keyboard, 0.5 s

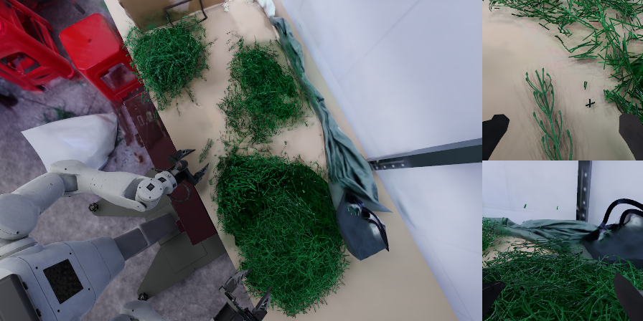R 54 770 -299, 66 25 71, 73 1 -69, 82. L -168 974 93, 55 63 55, 72 -2 -69, 82. Camera 1029, 0 100 8, 100 0 0

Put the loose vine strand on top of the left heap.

L> a3 f3 s1 q1 j1 x2
